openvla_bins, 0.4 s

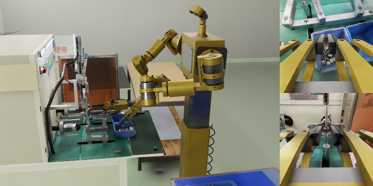R -311 100 2050, -99 10 -10, -13 -35 93, 22. L -113 184 1885, -63 72 29, 4 -34 94, 10. Camera 917, 0 -94 -34

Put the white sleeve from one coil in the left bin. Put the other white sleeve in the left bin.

128 128 128 128 128 128 65 133 134 134 129 131 124 13
